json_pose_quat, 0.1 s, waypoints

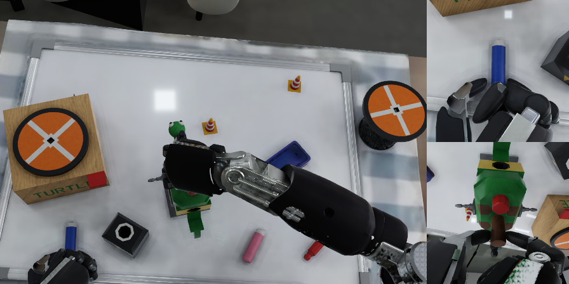R 393 79 165, 45 21 -87, -42 91 0, 17, tips 17 26 146, -1 66 139, -6 41 89, -15 37 86, -37 37 81. L 249 264 16, 49 10 -87, 19 -98 0, 27, tips 41 21 135, 56 71 124, 45 47 85, 53 47 79, 68 35 63. Camera 133 65 881, 39 -3 -92, 12 -99 8
{"right": {"position": [0.393, 0.079, 0.165], "rotation": [0.250, -0.210, 0.944, 0.055], "gripper": 0.017, "thumb": [0.017, 0.026, 0.146], "index": [-0.001, 0.066, 0.139], "middle": [-0.006, 0.041, 0.089], "ring": [-0.015, 0.037, 0.086], "little": [-0.037, 0.037, 0.081]}, "left": {"position": [0.249, 0.264, 0.016], "rotation": [0.025, -0.962, -0.093, -0.255], "gripper": 0.027, "thumb": [0.041, 0.021, 0.135], "index": [0.056, 0.071, 0.124], "middle": [0.045, 0.047, 0.085], "ring": [0.053, 0.047, 0.079], "little": [0.068, 0.035, 0.063]}}

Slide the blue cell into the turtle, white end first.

{"right": {"position": [0.392, 0.079, 0.165], "rotation": [0.251, -0.210, 0.943, 0.053], "gripper": 0.000, "index": [-0.001, 0.065, 0.139]}, "left": {"position": [0.250, 0.264, 0.016], "rotation": [0.021, -0.963, -0.088, -0.255], "gripper": 0.000, "thumb": [0.040, 0.026, 0.134], "index": [0.054, 0.067, 0.122]}}
